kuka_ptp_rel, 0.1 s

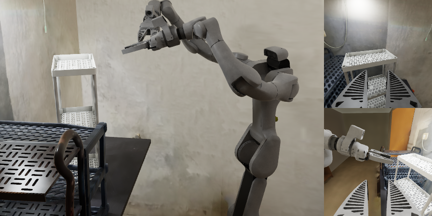R joints 21 -59 -54 -76 50 -60 78, 337 -155 632, 36 85 -38, 92 -39 0, 54. L joints -14 30 49 -91 -124 55 63, 458 -18 629, 87 -37 -31, -39 -92 0, 54. Base. Camera 781 1635 969, -26 -90 -34, -96 28 0

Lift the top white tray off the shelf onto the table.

R: GRIP(53.4)
L: GRIP(53.3)
SET_base({forward 4.6, left -2.1, turn_left 0.39})
